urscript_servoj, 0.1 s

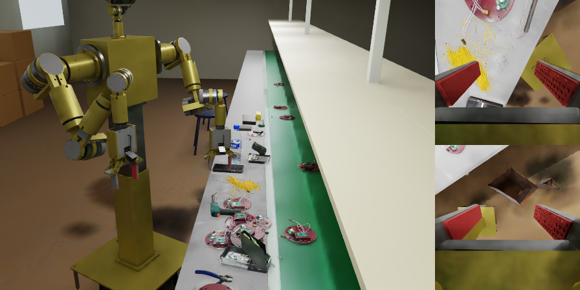R joints -57 84 -108 115 24 -143 -148, 417 -434 272, 1 -1 -100, -1 -100 1, 83. L joints -118 -106 140 -80 -13 110 -11, 440 142 119, 0 0 -100, -70 -72 0, 83. Torso joints 319. Base. Camera 1320 -1299 855, -49 80 -34, 85 53 0
servoj([-0.9897, 1.4619, -1.8886, 2.0120, 0.4213, -2.4973, -2.5773]) # right
rq_move(0) # right
servoj([-2.0639, -1.8416, 2.4509, -1.3992, -0.2329, 1.9120, -0.1954]) # left
rq_move(0) # left
set_torso([0.319])
set_base([0.000, 0.000, 0.0000])

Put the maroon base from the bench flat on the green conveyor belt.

set_base([0.010, 0.001, -0.0160])
